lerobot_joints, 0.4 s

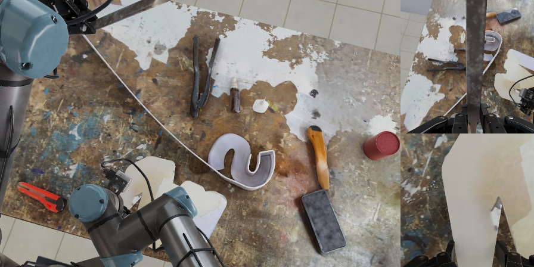R joints 137 -73 110 -127 -90 -116, 273 182 80, 0 0 -100, -30 -95 0, 58. L joints 75 -73 36 -60 -102 243, 571 231 561, 4 -24 -97, -98 -21 1, 20. Camera 286 -52 1174, 23 6 -97, 26 -96 0
{"right_j1.pos": 136.8, "right_j2.pos": -73.4, "right_j3.pos": 110.0, "right_j4.pos": -127.0, "right_j5.pos": -90.2, "right_j6.pos": -115.5, "right_grip.pos": 66, "left_j1.pos": 75.4, "left_j2.pos": -72.7, "left_j3.pos": 36.3, "left_j4.pos": -59.7, "left_j5.pos": -102.3, "left_j6.pos": 243.0, "left_grip.pos": 22}

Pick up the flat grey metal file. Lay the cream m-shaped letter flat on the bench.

{"right_j1.pos": 136.8, "right_j2.pos": -69.8, "right_j3.pos": 112.1, "right_j4.pos": -132.4, "right_j5.pos": -90.2, "right_j6.pos": -115.5, "right_grip.pos": 21, "left_j1.pos": 75.4, "left_j2.pos": -72.7, "left_j3.pos": 36.3, "left_j4.pos": -59.7, "left_j5.pos": -102.3, "left_j6.pos": 243.0, "left_grip.pos": 0}
